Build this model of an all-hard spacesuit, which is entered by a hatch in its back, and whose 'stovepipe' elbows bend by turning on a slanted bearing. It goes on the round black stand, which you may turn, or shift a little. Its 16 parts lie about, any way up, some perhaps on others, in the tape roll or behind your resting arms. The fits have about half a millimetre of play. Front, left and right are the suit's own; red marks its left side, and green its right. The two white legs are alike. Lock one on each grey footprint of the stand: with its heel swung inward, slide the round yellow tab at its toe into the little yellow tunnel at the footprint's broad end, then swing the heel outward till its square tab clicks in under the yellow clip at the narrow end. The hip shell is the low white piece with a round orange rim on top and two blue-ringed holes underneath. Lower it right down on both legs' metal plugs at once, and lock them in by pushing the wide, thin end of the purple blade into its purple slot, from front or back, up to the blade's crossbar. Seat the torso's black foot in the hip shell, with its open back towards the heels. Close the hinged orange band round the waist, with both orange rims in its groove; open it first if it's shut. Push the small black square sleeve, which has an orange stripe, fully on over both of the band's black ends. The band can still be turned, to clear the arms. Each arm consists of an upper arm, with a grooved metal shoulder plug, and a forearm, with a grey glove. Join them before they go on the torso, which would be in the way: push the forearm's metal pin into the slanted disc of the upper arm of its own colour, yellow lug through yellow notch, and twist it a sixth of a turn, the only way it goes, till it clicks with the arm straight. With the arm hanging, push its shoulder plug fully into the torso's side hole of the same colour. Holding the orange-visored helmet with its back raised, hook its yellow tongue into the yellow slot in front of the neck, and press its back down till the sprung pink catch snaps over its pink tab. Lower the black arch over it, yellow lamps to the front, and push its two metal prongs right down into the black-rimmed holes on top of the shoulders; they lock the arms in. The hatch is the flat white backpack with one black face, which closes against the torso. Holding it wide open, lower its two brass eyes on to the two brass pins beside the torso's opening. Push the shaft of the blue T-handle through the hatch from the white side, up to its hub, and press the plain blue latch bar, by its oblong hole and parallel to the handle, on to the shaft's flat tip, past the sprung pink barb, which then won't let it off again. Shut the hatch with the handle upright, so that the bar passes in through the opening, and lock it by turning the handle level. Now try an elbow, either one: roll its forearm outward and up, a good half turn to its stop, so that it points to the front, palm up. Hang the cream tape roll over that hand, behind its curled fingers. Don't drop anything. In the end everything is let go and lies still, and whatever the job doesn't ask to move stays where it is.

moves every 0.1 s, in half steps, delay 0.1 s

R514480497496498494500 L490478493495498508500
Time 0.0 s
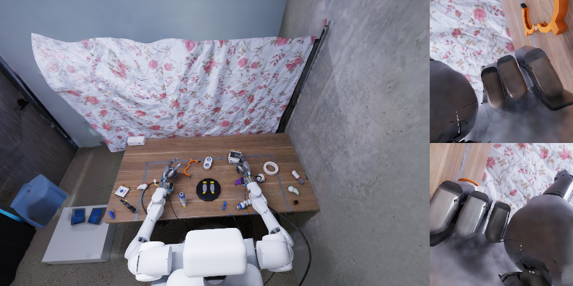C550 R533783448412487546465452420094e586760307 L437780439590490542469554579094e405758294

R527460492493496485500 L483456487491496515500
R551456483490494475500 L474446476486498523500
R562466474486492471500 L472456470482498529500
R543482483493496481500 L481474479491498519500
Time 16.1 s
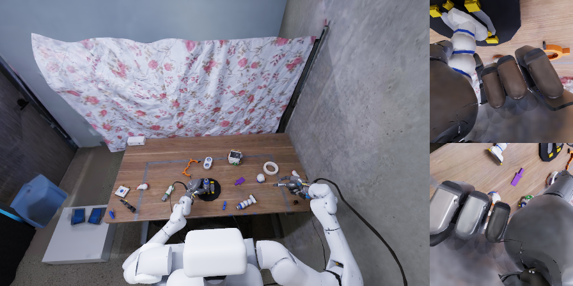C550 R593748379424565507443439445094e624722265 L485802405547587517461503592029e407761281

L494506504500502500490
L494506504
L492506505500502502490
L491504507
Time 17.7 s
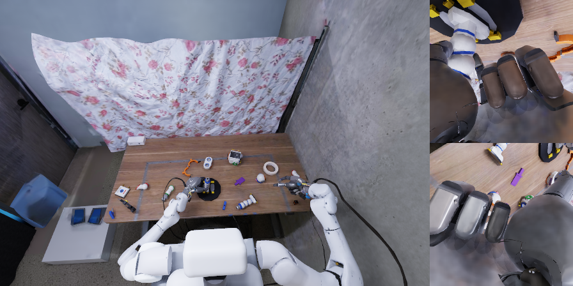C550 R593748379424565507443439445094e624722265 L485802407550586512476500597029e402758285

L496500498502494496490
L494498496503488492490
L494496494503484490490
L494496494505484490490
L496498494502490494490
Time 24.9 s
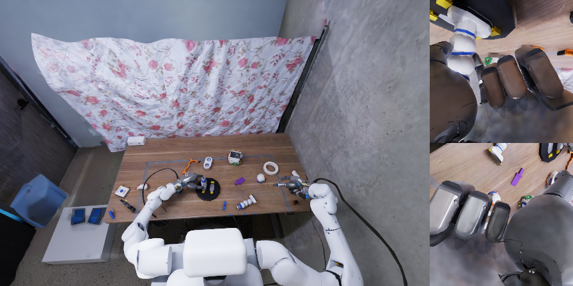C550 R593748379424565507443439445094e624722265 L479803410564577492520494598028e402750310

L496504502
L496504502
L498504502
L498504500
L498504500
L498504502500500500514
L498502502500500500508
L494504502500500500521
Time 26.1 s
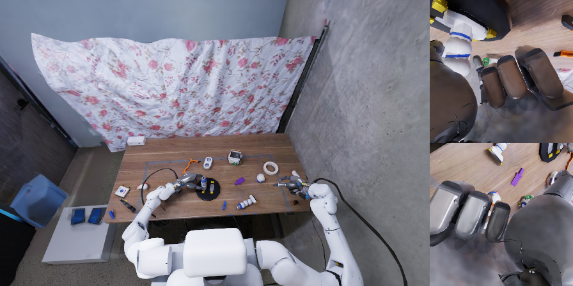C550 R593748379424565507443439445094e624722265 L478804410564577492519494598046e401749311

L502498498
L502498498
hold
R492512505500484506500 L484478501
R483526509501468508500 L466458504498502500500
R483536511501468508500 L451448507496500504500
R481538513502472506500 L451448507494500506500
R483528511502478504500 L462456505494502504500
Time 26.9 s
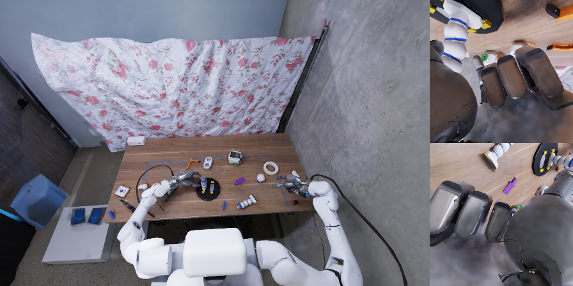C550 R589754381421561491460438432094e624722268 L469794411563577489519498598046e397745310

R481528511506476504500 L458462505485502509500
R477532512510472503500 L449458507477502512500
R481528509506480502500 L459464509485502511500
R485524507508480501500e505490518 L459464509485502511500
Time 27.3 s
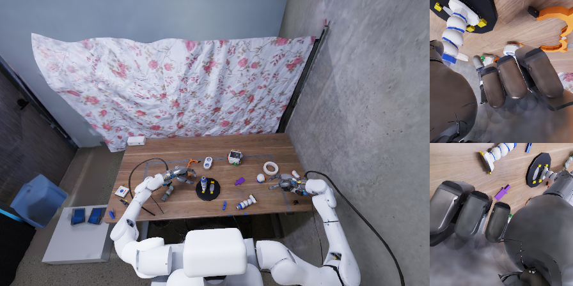C550 R585760383423560480473441424094e624723272 L460787412558579478520512597046e392739311

R483522507512474499500e505490520 L449462507477502512500
R490522503508480499500 L457466511483500509500
R492518499512482497500 L457464511483500509500
R492514499519478493500 L447464506475502514500
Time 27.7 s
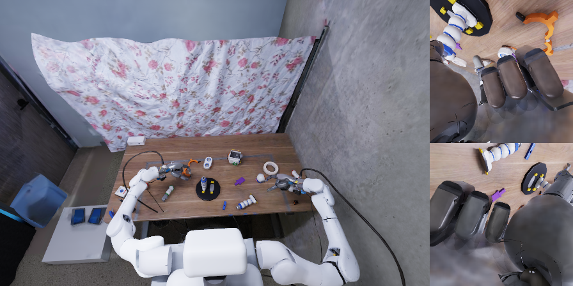C550 R582763384427564474485448416094e625722275 L452781412552578465520528594046e389733315

R494510500512484497500 L457468511483502511500
R496512500515484493500 L465466514485500509500
R494512498523478490500e502494504 L462474505477502510500
R488514497525478488489e502496500 L477478508487500507500
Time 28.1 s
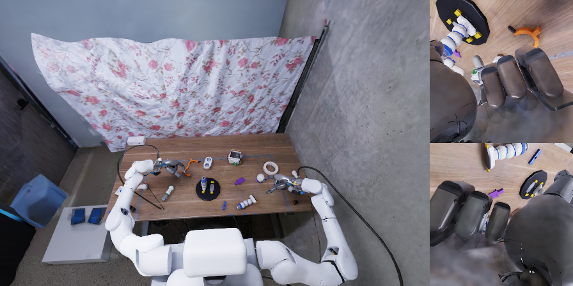C550 R581765383435571473495461408094e624723276 L442775413545576453519544588046e389728320

R490522495523480482489 L495488510
R484524499523480482489
R476524502523480482493 L500504498
R472528504521482479490 L500504498
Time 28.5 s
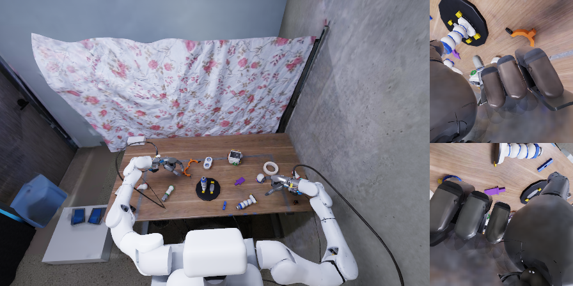C550 R579771384449584479504478403076e624723276 L441773414544576453518545588046e389726322

R470526506522482477492
R466528504522482475490
R464530502520484475493
R460530497518484475490 Le496490504
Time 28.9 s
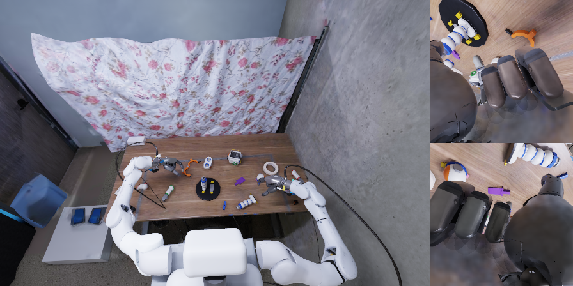C550 R574777386468594488512492401061e624724276 L441774414544576452518545588046e389726322

R460532495516484473492 Le496490504
R458532493516484471495
R459530491514484471500
R457530485512484471500
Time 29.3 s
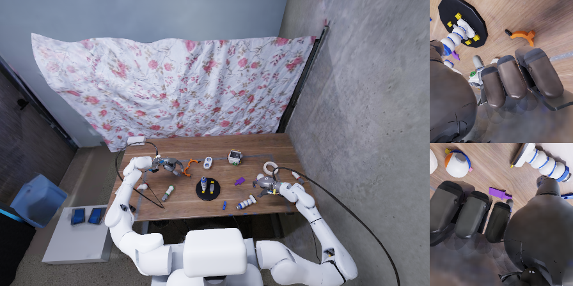C550 R567784385494600499523501403050e625723276 L441774414544576452517545588046e389725322

R459530483510484471500
R455530481508484470500
R459532481508484468500
R459534479506482468500e500502532
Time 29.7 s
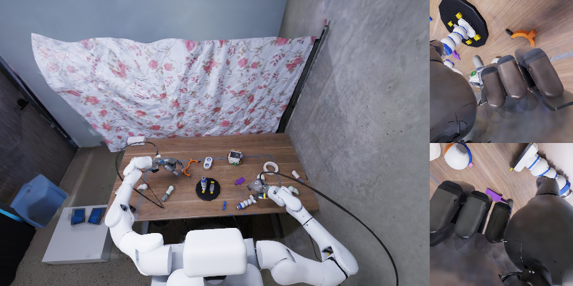C550 R562789384514599506531502405050e625721279 L441774414544576452518545588046e389725322

R461534479504484468500e495512540
R461536483504484468500
R465536488502484470500
R475526488499490482500e486536527
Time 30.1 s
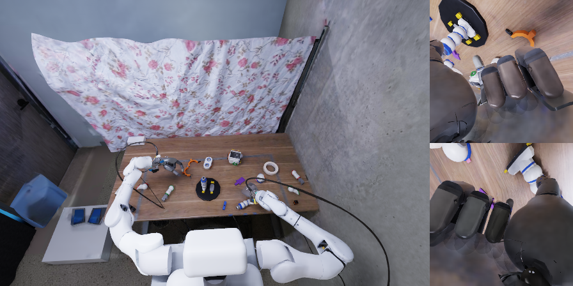C550 R557797380536592511540495409050e624723286 L441774414544576452518545588046e389725322

R486520499501494490500e480554503
R492520505500496494500
R498522506500498494500
R500518504500498494500
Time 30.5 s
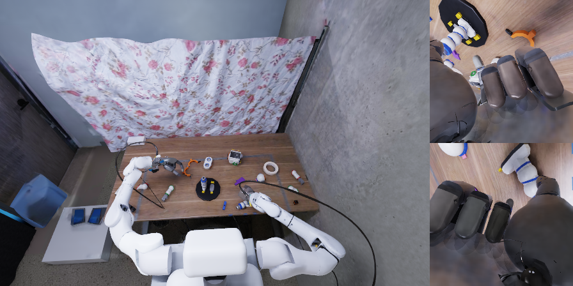C550 R555801381542590513543493410050e622728289 L441774414544576452518545588046e389725322

R500516502e488526497
R502514504500498496500e488526495
R502514504500498496500
R500516502500498496500
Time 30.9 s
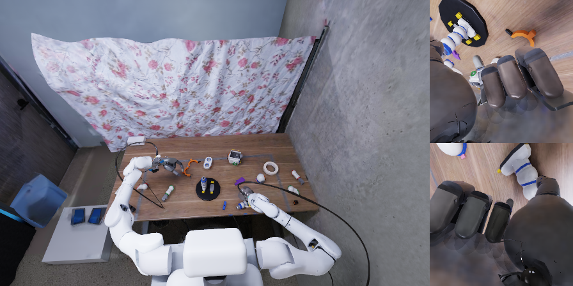C550 R555804381545588514544492411050e620732290 L441774414544576452518545588046e389725322

R500510502
R500504500
hold
hold
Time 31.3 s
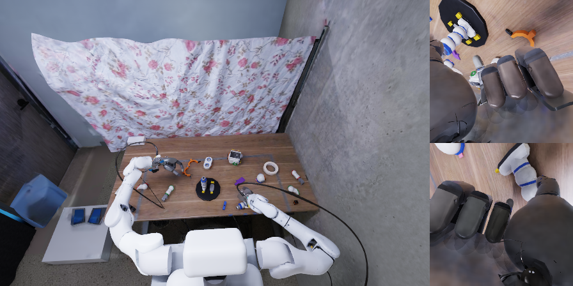C550 R555806381546588514544492411050e619733290 L441774414544576452518545588046e389725322

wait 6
R506516502498500498500
R510528503496502496500
R508530501
R502524498
R504522498
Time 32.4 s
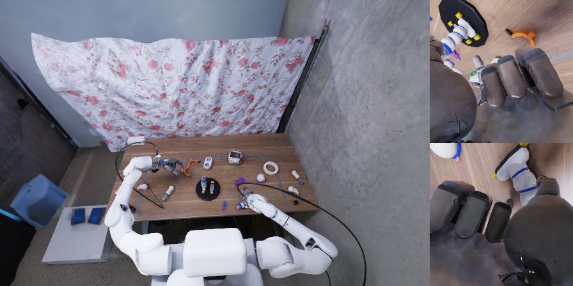C550 R557810382547587513543490410050e619735290 L441774414544576452518545588046e389725322

R504520498
R502518496
R500516496
R500516496
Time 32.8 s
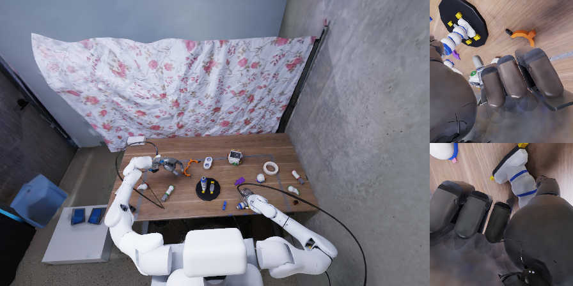C550 R558813382547587513543490410050e618735290 L441774414544576452518545588046e389725322

R498514496498500500485
R496512496498500500485
R496506498500500500485
R496502498500500500490
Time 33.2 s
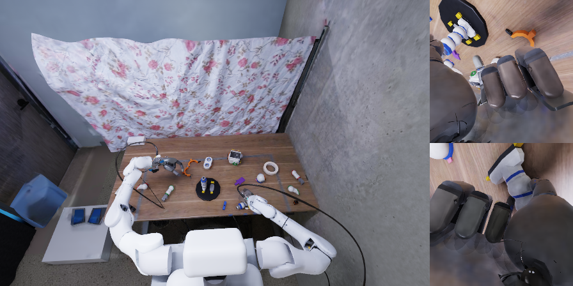C550 R558815382548587512543489411031e618736290 L441774414544576452518545588046e389725322

R496502498500500500472
R496502498500500502472
R496502498500500502472
hold
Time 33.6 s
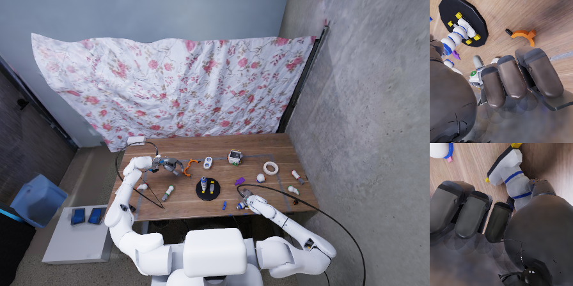C550 R558815382547587513543489411030e618736290 L441774414544576452518545588046e389725322

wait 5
R494472500500500504490
R490444501497500510490
R479432519501502522490
R472438528502504530490
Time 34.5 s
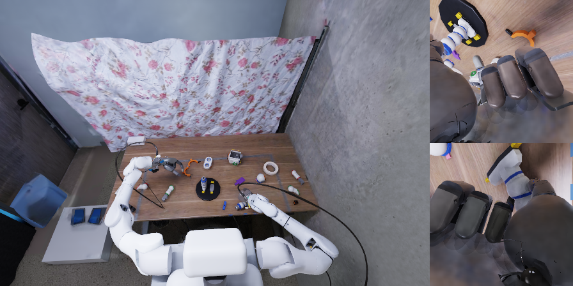C550 R553807382536593509544492410030e619734290 L441774414544576452518545588046e389725322

R468458526500506534490
R468474526500506534490
R466482526500508536490
R464486522500510536490
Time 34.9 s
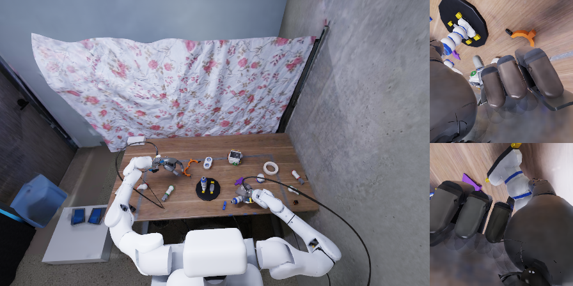C550 R545802385513599507541501409030e619734288 L441774414544576452518545588046e389725322

R462488522500510536490
R458488521498510536490
R458488523500512536490
R454486525502514536490
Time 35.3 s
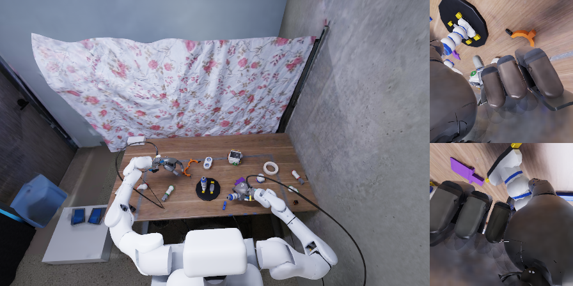C550 R537800388488599506533509406030e616740285 L441774414544576452518545588046e389725322

R450488521500514536490
R450490521498514536490
R450488523498516536490
R450486525500516534490
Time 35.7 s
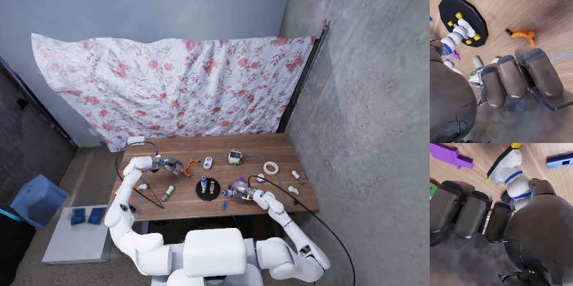C550 R526798392464593507520515403030e610747282 L441774414544576452518545588046e389725322

R446484524500518534490
R444484524500518534490
R444484522500520534490
R444486522498520534490
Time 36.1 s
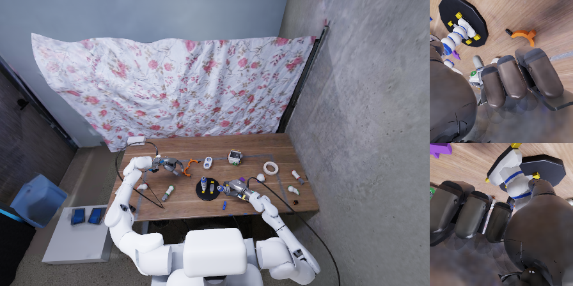C550 R516796396444582512503517402030e600755279 L441774414544576452518545588046e389725322

R443486520498522534490
R444486520498522532490
R445486518496522532490
R445488518494524532490
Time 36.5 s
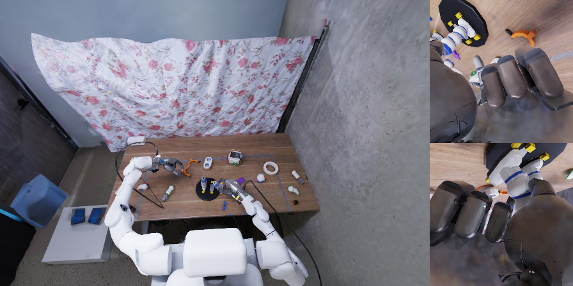C550 R505794400429568521484513402030e588763275 L441774414544576452518545588046e389725322

R443490518494526530490
R445494516496524528490
R463496508497514518490
R472506506497516514490
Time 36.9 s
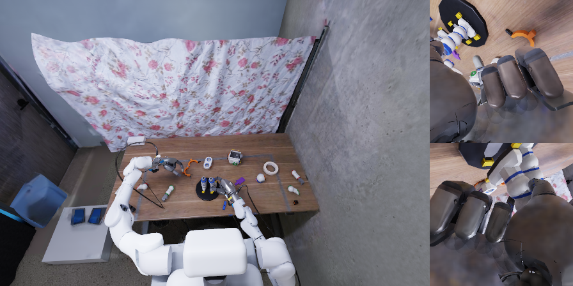C550 R495793403422556530468505406030e575767272 L441774414544576452518545588046e389725322

R477508512497524516490
R472508506495518516490
R482510503497510510490
R492512503502508504490
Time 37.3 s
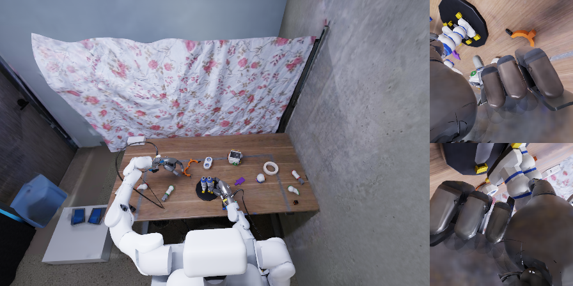C550 R492795405422549539455500410030e567769269 L441774414544576452518545588046e389725322

R496514504502506502490
R494512502500504504490
R496510504500506504490
R494508504500506504490
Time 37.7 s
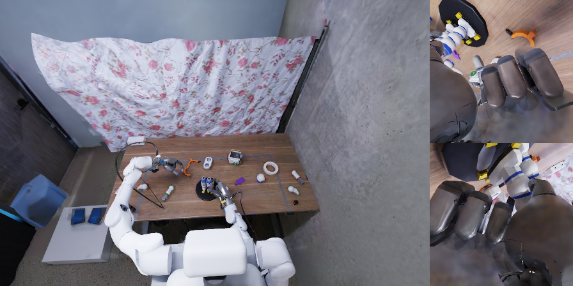C550 R491799405423548542451499413030e564769269 L441774414544576452518545588046e389725322

R494508504e498502506
R498502504e504500506
R502496504
R502492506
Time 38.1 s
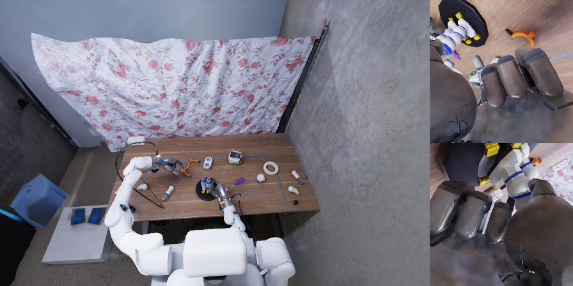C550 R490800405423548543451498413030e563769269 L441774414544576452518545588046e389725322

R502492506
R502492506
R502492506
R500494504
R500496502
hold
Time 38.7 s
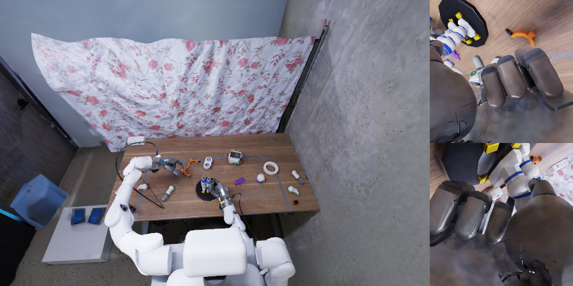C550 R490800405423547543450498413030e563769270 L441774414544576452518545588046e389725322

hold
R502504502498500502490
R502510502496500504490
R504512502
R502512502
R502510502496500502490
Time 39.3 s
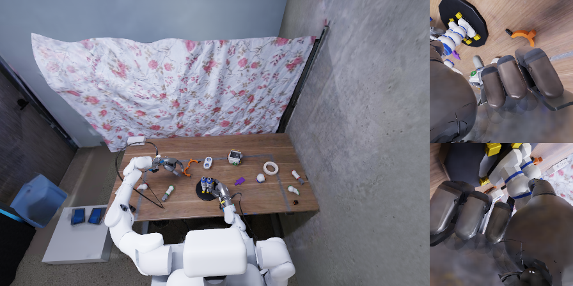C550 R491801406422547542451496413030e563769270 L441774414544576452518545588046e389725322

R502510502
R502510502
R502508502
R502506502500498500490
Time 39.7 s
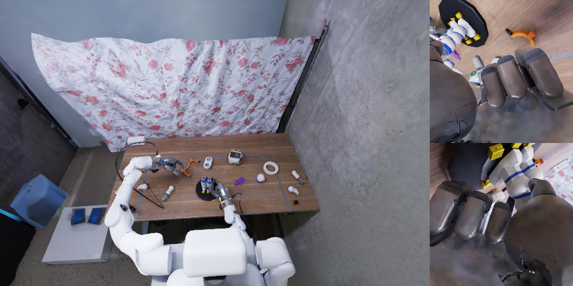C550 R491803406422547541451494413030e563769271 L441774414544576452518545588046e389725322

R502502504
R504502504500496498490
R504502504
R506502506500496500490
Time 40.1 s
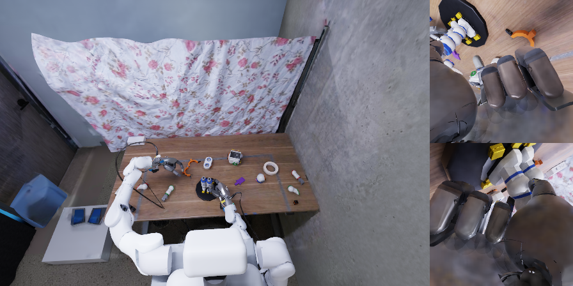C550 R491802406421547540453495412030e565769272 L441774414544576452518545588046e389725322

R505504508502492500490
R509504511506488498490
R511502513506486496490
R513502513504484496490
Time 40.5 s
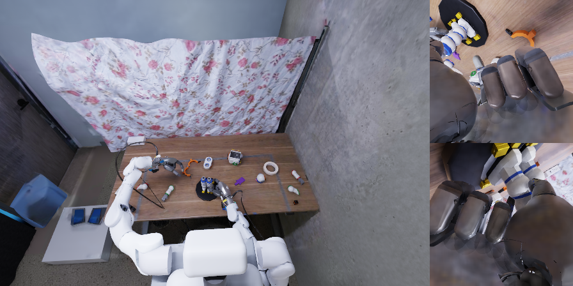C550 R491803407418546534460497408030e568769275 L441774414544576452518545588046e389725322

R511502509502490498490
R510504507
R510506507
R510506507
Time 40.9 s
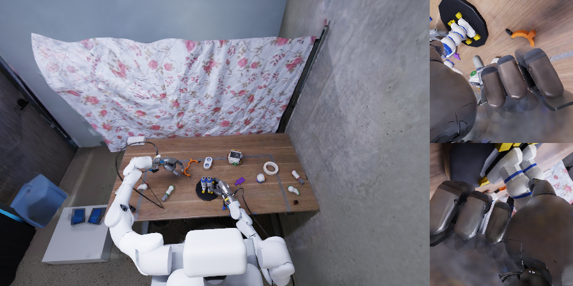C550 R491802408417546530465499406030e571769278 L441774414544576452518545588047e389725322

R510506507
R500500500500500500490
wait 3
R504502502502500502490
R506504502506498502490
R506506504508498503490
R507506509508500503490
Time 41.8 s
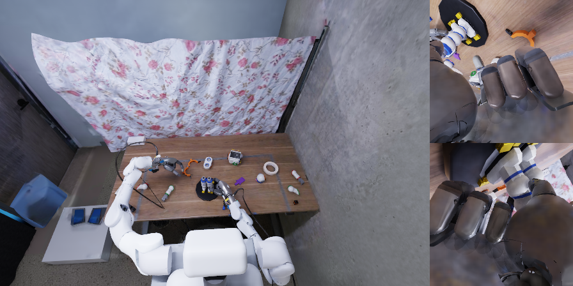C550 R491803407415543531467501406030e571769280 L441774414544576452518545588047e389725322

R509504509506496502490
R513504509504492502490
R514504507502490500490
R516504507500488498490
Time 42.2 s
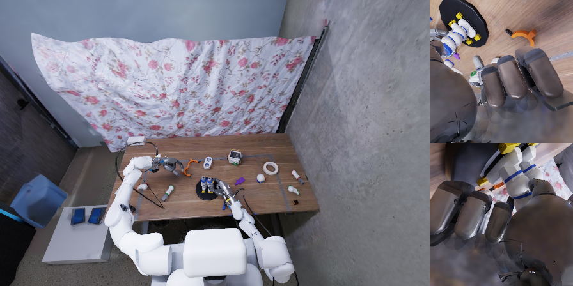C550 R492803408412540526473503404030e574768284 L441774414544576452518545588047e389725322

R516504507500486498490
R518504507500484498490
R514504507500492498490
R512504507
